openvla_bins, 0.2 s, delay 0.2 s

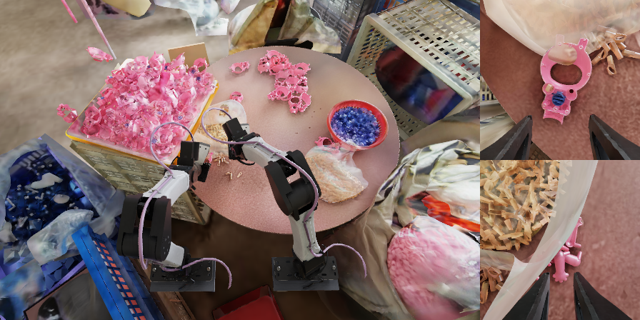R 8 -35 1067, -1 2 100, 100 -6 1, 21. L -159 26 1023, 2 -8 100, 95 30 0, 50. Camera 975, -2 -47 -88

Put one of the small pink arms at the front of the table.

127 128 132 133 127 128 57 126 128 133 129 128 128 142
